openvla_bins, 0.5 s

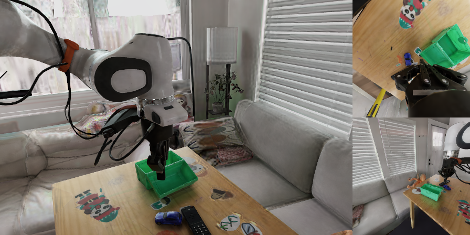R -40 150 635, 4 93 36, 19 -36 91, 1. Camera 467, -3 -93 -36

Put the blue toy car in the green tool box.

137 144 105 127 123 128 154
